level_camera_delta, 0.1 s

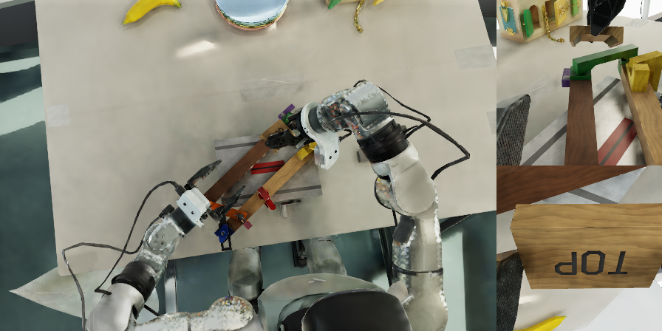R 63 656 170, -55 83 -4, -63 -45 -63, 64. L -37 648 79, 72 7 69, 69 3 -72, 63. Camera 833, 0 99 16, 100 0 0

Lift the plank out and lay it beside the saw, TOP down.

R507497503492502509460 L531497470509510494501
